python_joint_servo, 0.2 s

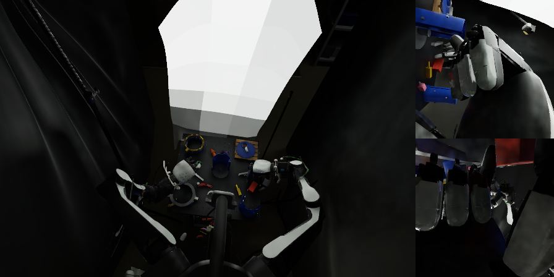R joints -39 -78 117 -76 76 18, 407 -191 16, -75 42 -51, -49 -87 0, 51, tips 38 109 69, 41 34 77, 22 74 4, 36 74 -10, 49 73 -28. L joints 65 -55 57 3 -84 86, 417 137 96, 42 -51 -75, 54 -52 66, 64, tips 23 -115 86, 21 -26 88, 23 -73 23, 40 -70 12, 57 -68 2. Camera -108 38 1168, 56 4 -83, 11 -99 3
right.servo_j([-0.685, -1.354, 2.036, -1.328, 1.325, 0.322])
right.gripper.move(0.051)
right.move_thumb(0.038, 0.109, 0.069)
right.move_index(0.041, 0.034, 0.077)
right.move_middle(0.022, 0.074, 0.004)
right.move_ring(0.036, 0.074, -0.010)
right.move_little(0.049, 0.073, -0.028)
left.servo_j([1.142, -0.961, 0.989, 0.053, -1.464, 1.506])
left.gripper.move(0.064)
left.move_thumb(0.023, -0.115, 0.086)
left.move_index(0.021, -0.026, 0.088)
left.move_middle(0.023, -0.073, 0.023)
left.move_ring(0.040, -0.070, 0.012)
left.move_little(0.057, -0.068, 0.002)

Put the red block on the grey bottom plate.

right.servo_j([-0.686, -1.363, 2.052, -1.327, 1.336, 0.328])
right.gripper.move(0.007)
right.move_thumb(0.038, 0.103, 0.069)
right.move_index(0.041, 0.040, 0.075)
left.gripper.move(0.070)
